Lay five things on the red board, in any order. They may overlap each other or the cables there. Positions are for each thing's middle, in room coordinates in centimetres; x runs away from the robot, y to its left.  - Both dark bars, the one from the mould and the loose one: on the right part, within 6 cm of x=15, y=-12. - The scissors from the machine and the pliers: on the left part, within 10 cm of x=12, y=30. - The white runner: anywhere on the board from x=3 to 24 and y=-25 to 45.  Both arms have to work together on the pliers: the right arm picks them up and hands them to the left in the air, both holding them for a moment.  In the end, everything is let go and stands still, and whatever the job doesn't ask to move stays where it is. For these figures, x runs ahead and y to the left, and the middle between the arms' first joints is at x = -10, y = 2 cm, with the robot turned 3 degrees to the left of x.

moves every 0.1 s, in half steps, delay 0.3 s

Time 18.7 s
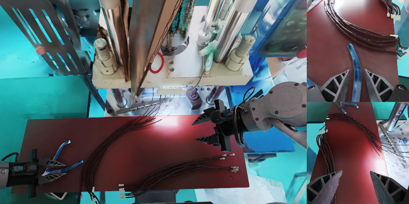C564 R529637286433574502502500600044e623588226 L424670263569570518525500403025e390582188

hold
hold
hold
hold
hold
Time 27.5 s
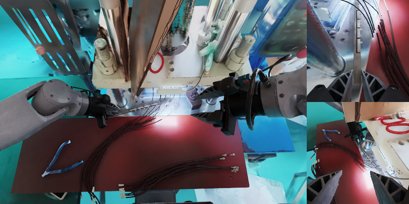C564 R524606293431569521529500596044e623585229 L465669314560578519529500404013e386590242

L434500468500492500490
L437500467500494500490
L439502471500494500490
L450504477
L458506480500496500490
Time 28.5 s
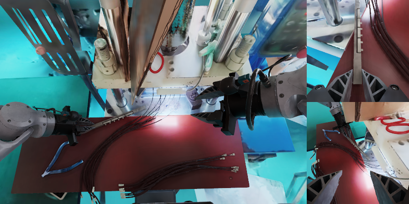C564 R524606293431569521529500596044e623585229 L443670302558578523538499407025e382587220

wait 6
L515494506
L529490511
L554486521503502500500
L568486529
L578492529
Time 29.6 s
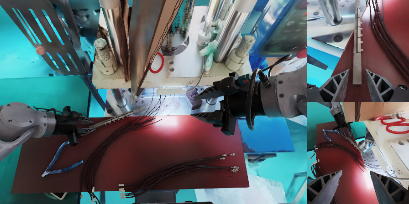C564 R524606293431569521529500596044e623585229 L444670302558578523538499408027e382587222

L578496529
L564500521
L548502515
L533504512
L527504510
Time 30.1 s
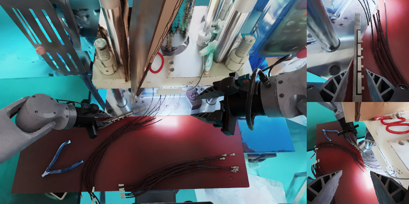C564 R524606293431569521529500596044e623585229 L461668309558578524538500407027e383589233

L515502506
L506500502
L500498503500502500472
L500498503500502500472
L503498502500500500484
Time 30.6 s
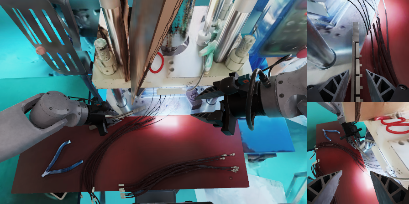C564 R524606293431569521529500596044e623585229 L466669310558578523537500407027e385590238

L503498502500500500487
L502498501500500500487
L502498501500500500487
L497480498
L492462494
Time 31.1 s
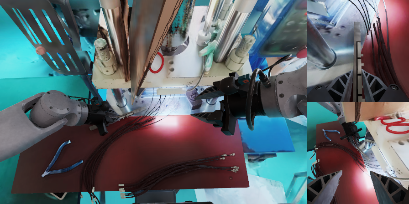C564 R524606293431569521529500596044e623585229 L466670311558578523537500407014e384590238

L489450495
L489452495
L494470498
L499488502
hold
hold
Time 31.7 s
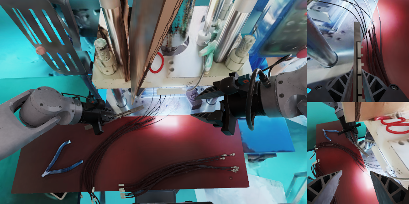C564 R524606293431569521529500596044e623585229 L464661309558578523537500407014e383588234

L502496480500502500490
L506494460500506500490
L522496425500512500490
L535496400501514498490
L576502407498516499490
L610508426500516500490
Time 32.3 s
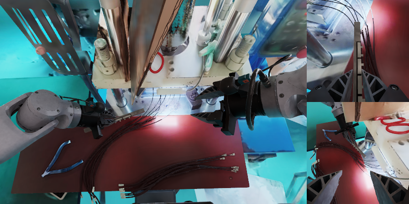C564 R524606293431569521529500596044e623585229 L466660301559578521533500405014e383588232

L635512439500520500490
L638514444497520500490
L642516456496522502490
L644514463499524502490
L642514474499524502490
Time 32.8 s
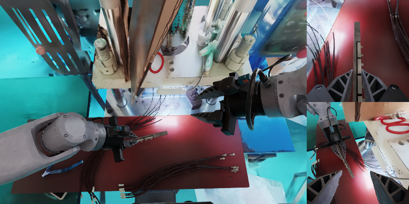C564 R524606293431569521529500596044e623585229 L488662286560578515522501403014e386590238

L640514477499522502490
L615514487502520501490
L593514487500518500490e591504572
L551522494499510502490e557492543
L523526499
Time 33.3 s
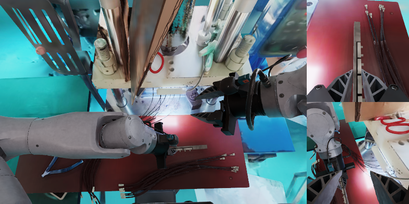C564 R524606293431569521529500596044e623585229 L521666279560580503505500400014e405599271

L506518502500500500515
L503506500500500500515
L501502498500500500512
hold
hold
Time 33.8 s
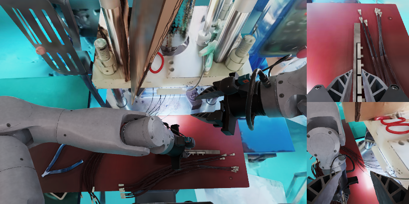C564 R524606293431569521529500596044e623584229 L531670278560580499499500400025e416600279

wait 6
R491496516500506500500 L493484500501498496500
R480492532500512500500 L487466501501498491500
R471490548500516497509 L454458506501492488500
R464490558500518497509 L423456511502488487500
R461490561501518496510 L392468514501484488510
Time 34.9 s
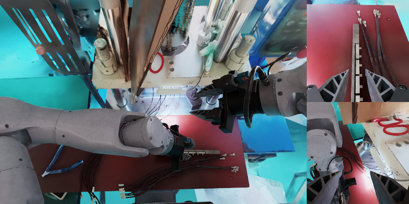C564 R522605297432569525534500594044e622580232 L530667278562579500500500400026e411599275

R460490560501518496506 L375478514501480488510
R460490560500518497509e460408543 L364484516501478488511
R461490561501518498506e452406540 L363484513500480490506
R472492553503516495506 L365482514501480491507
R474492543501512496500 L365480514503478490505
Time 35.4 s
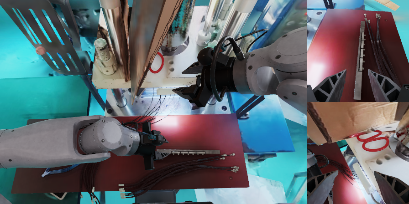C564 R513601311436569535549501587058e617565241 L508660279570571507510501400036e392593254

R485498521500506497500 L364478511501478491500
R494500508 L363480510503480492500
L363476510506480492500
L362476507505480493500
L363476506505482493500
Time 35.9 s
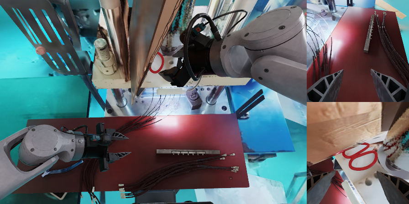C564 R508599321442570542558500582065e609551248 L472654281575564519525500403045e383586211

L363476506505482493500
Re495488494 L363476506503482492500
Re495488494 L364474504505482493500
L364474504505482493500
L366474502506484492500
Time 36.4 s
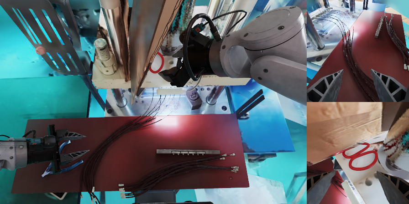C564 R507600321441569541558500582065e609551248 L440649281576558530537500407045e389584190

L377478503505486493500
L389480504503486495500
L422484503503490495500
L444488502502492497500
L474494501
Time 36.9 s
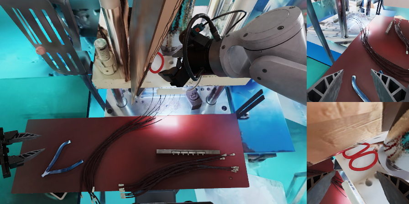C564 R507600321442570542558499582065e608550248 L412644280575552540548500412045e390584187

L490496503
L500496503
hold
hold
hold
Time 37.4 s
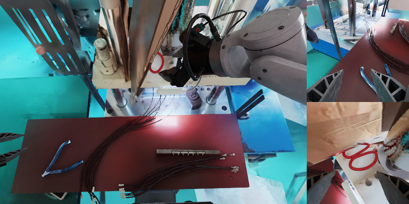C564 R507600321442570542558500582065e608549248 L402642281574550544552499414045e390585188

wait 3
R492510511498504499500
R485520524498508499500
R478534534496510495506
R474540536495512494506
R480538525496506495500
R486532510
R491526506
R495526504
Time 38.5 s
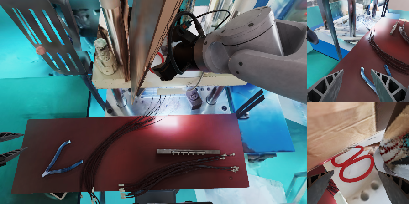C564 R503606328447572545564500576071e601545254 L402642281574550544551500414045e390585188

R499518502
R500510500
R500504500500500500460
R500504500500500500460
R501504498500500500460e497494498
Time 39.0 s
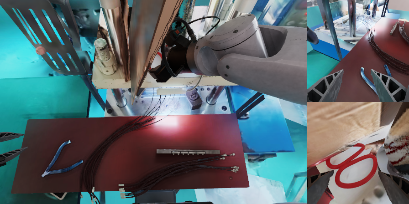C564 R502610329447572545564500577071e599545257 L402642281574550544551500414045e390585188

R501504498500500500460e497492498
R501504498500500497460
R500504497498500499460
R507502483498492499490
R515500472500484500490
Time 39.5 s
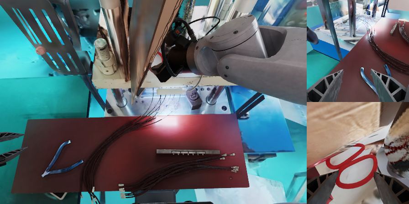C564 R502610330446571545564500577052e599545257 L402642281574550544551500414045e390585188

R523500465500482500490
R527498463499480502490
R527492458499474502490
R529486457499472502490
R523482465500478503490
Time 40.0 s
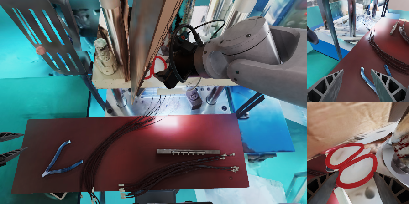C564 R504610324442572539555499584052e603548254 L402642281574550544551500414045e390585188

R517478476502482504490
R508484489502490501490
R503488502
R499492504
R499492504
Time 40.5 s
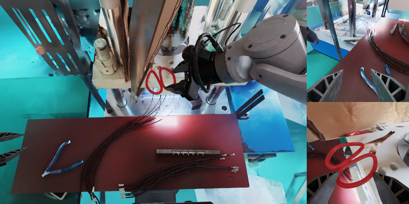C564 R510608314436573525536500593051e610553248 L402642281574550544551500414045e390585188

R498492503
R498492503
R499496502
R499496502
hold
hold
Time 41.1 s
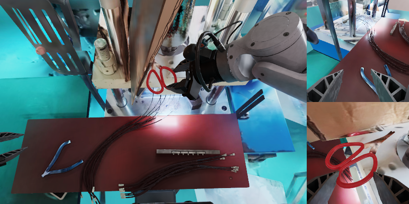C564 R510607314436572525536500593051e610553247 L402642281574550544551500414045e390585188

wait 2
R512500484
R522500466
R527502428499488502490
R529502401500476503490
R517510380500466503490
R501516371500460503490e529570449
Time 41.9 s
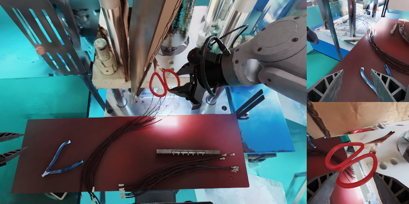C564 R513607307435573523533500594051e614558242 L402642281574550544551500414045e390585188

R463548414500472503490e501498491
R432574464500486503490
R418602488495496497490
R412614496495500494490
R406614484495502494490
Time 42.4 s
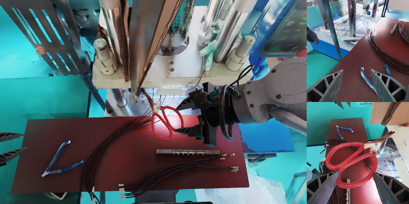C564 R511613286430570509510498599051e618566236 L402642281574550544551500414045e390585188

R402610469493502495490
R397602451493502495490e371486639
R395594437495504497490e357508631
R389586455498504496490
R382582472495504497490
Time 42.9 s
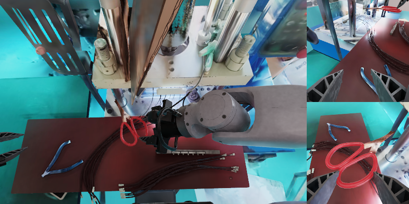C564 R487636287430570513516498599051e597552264 L402642281574550544551500414045e390585188

R377578490497504498490
R375576492497504500490
R383568495e356548530
R391562498497500500490e364534508
R424552500
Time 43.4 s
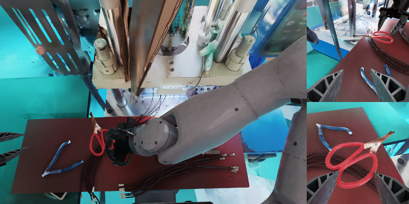C564 R459655284433572519524498597050e563560288 L402642281574550544551500414045e390585188

R454546496
R482540494e451506492
R493534495e458496490
R500520497502498497521
R501506498501500498521
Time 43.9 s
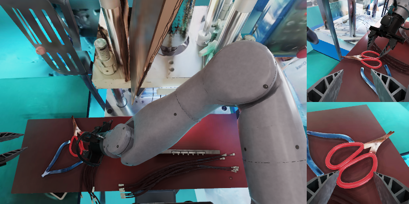C564 R439668285432571518526500597050e539569291 L402642281574550544551500414045e390585188

R501500498500500500518
hold
hold
hold
hold
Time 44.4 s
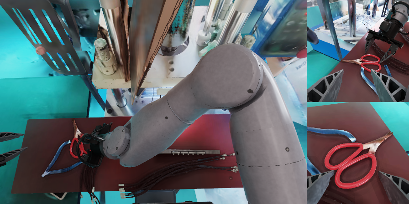C564 R439671285433571519526499597070e535568290 L402642281574550544551500414045e390585188

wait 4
R504482498
R508464499
R538448502502502504495
R567442506503502507495e558434487
R605450511503506507488e583432483
R628458517504508508491
R638466517503510510486
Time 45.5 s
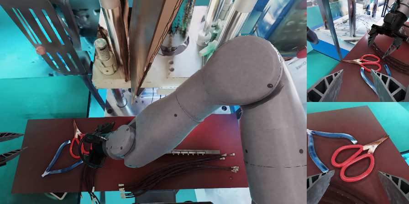C564 R446662283431570518525500597066e544561289 L402642281574550544551500414045e390585188

R637466522503512512490
R629478546507522515486
R623490568510532517491
R618500579514542522488
R618506579517550524492
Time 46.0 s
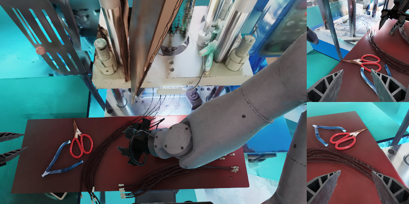C564 R477654288426561527533499594045e567552284 L402642281574550544551500414045e390585188

R612506567516556526490
R603500556516558526494
R580502567514556522494
R563508580510554520500e557598492
R535506592512548514500e532590500
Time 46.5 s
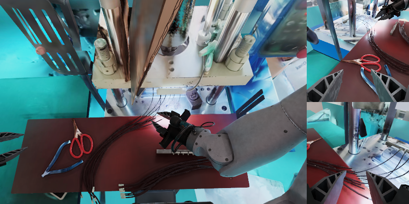C564 R505651308435536567570495571029e584562281 L402642281574550544551500414045e390585188

R526510597510546510500
R506508595508540506500
R497506594507536505500
R490502572507526505500
R491502550505518503500
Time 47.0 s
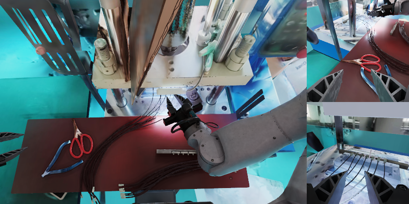C564 R515652331467523592594499534026e589579283 L402642281574550544551500414045e390585188

R495504524502508501500
R494500508e483496507
Re488494506
hold
hold
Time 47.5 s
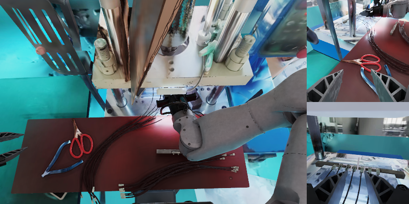C564 R514653342480519596598500521026e582584288 L402642281574550544551500414045e390585188

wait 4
R499504519499504502500
R497506535497508505500
R492504549497510508500
R490506555496512509500e469500512
R489508546498508506500e466494513
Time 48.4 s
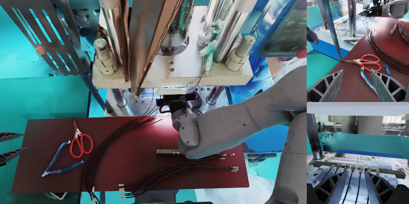C564 R514653345482520596598501518026e579584289 L402642281574550544551500414045e390585188

R484502536
R493504527
R495508524
R496506512e488496503
R496504502e488494503
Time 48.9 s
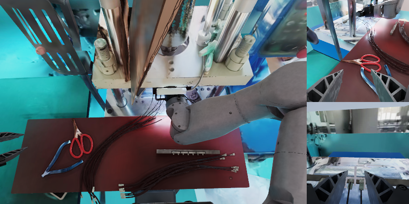C564 R513655355487521597599505512026e575584291 L402642281574550544551500414045e390585188

R496500499500498500474
R497498500499500502474
R500498500499500502487
hold
hold
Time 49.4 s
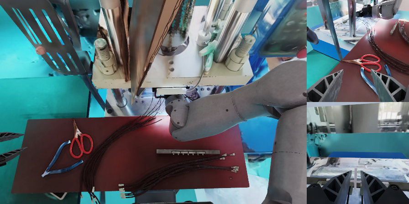C564 R512656357487522597599505512008e573584291 L402642281574550544551500414045e390585188

hold
R498494503507500500498
R500490507514500500498
R500494510516500499498
R502498511512500497498
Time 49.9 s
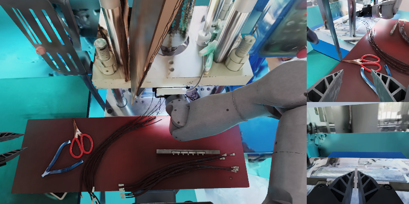C564 R512655358487519597599506512003e573584291 L402642281574550544551500414045e390585188

R500494514512498497498
R501492516512498497498
R501488508511498495498
R499484502511496495498
R498490499507498497498
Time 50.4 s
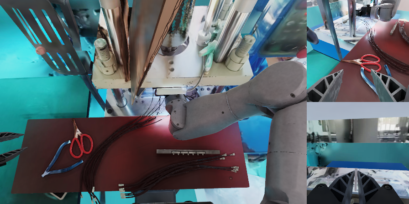C564 R513652361486508599599503514003e570586292 L402642281574550544551500414045e390585188

hold
hold
hold
hold
R503502482500494497498 L517500504510504503500
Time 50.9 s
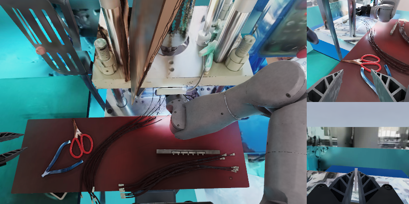C564 R512649361485503599599501515003e569585292 L402642281574550544551500414045e390585187

R504502463500490497498 L535500510518506506500
R508504434498484496498 L567498516535510510500
R509504415493480495498e568500477 L591496521548514512500
R519508401486478495498e592496465 L611494523555516512500
R530508399482482497498 L619494526558518515500
R548510392480482498498 L625492525560518516500
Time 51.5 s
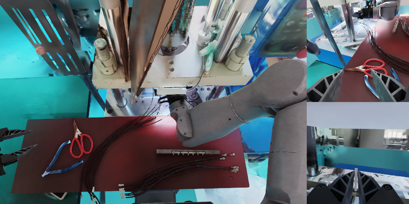C564 R512649352475503597597498525003e573583291 L411641284574546550546520413045e391586185

R559510390481482499498e603476431 L625490528561518514500
R580514395483488500498e614484412 L626494531562514517500
R596518404483494500498 L625498535562512520500
R610522419486504500498 L623502541560504523500
R618520434488510499498e591486373 L619506546559496525500e520596517
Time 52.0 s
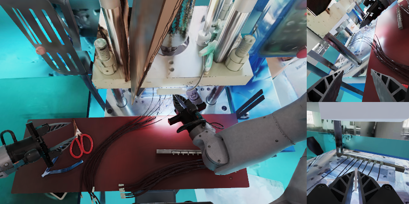C564 R522653322455518587589501546003e596579276 L443641293575527560524573436045e395596181

R614524447490512500498e579488372 L617506547557492526500e523598526
R613518458493516503498 L614508550556490525500
R587520474497512500498 L596512559538488520500
R563526484498506496498e523502447 L574516568522484513500
R543528491e526516440 L547518578510478510500
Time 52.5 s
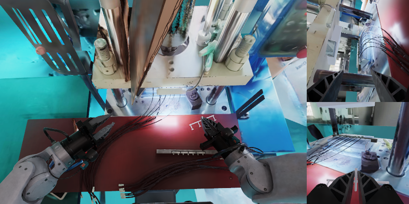C564 R545658305457528586590505543003e614576255 L468645303568515572502598478045e399615185

R541526497 L533520580500476503500
R533524499 L524516576494476501500
R530526497e513524460 L520514568493478503500
R517518497499502502523e513518460 L518512567493476503500
R509504504502504501523 L519514570493474503500
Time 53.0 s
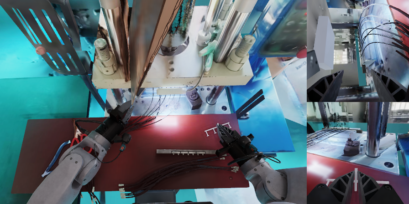C564 R559665302461529587592505540003e619577243 L481652323550514585492599488045e410638200

R502498504502502501516 L519508560493478500500
L517504549493482500500
L510500527497490500500
Re502502487 L509498509
Re504502488
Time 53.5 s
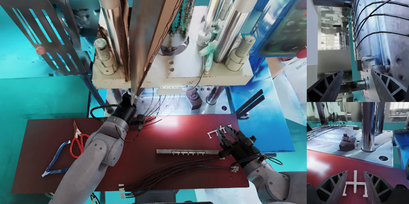C564 R561667301461529587592505539024e621579239 L484656337533522592492598480045e422649210

hold
hold
hold
hold
R505486486 L501500516497494500500
